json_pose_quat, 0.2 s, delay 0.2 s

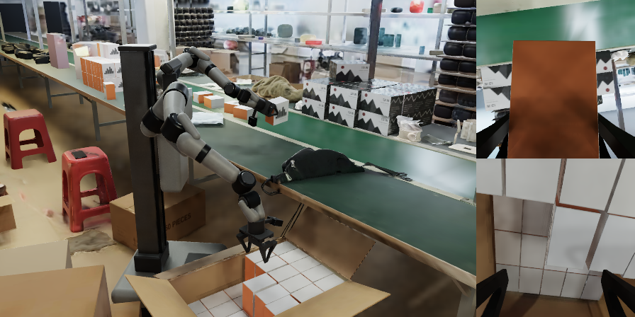R 386 -490 315, 3 0 -100, 75 -66 3, 83. L 402 332 607, 59 66 -47, -69 71 14, 62. Camera 455 -1688 1092, -10 93 -34, 99 11 0
{"right": {"position": [0.386, -0.490, 0.315], "rotation": [0.008, 0.912, 0.411, 0.014], "gripper": 0.083}, "left": {"position": [0.402, 0.332, 0.607], "rotation": [0.453, -0.286, 0.807, 0.249], "gripper": 0.062}}

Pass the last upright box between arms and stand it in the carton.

{"right": {"position": [0.385, -0.470, 0.361], "rotation": [0.018, 0.882, 0.469, 0.035], "gripper": 0.084}, "left": {"position": [0.406, 0.300, 0.618], "rotation": [0.475, -0.231, 0.815, 0.236], "gripper": 0.021}}
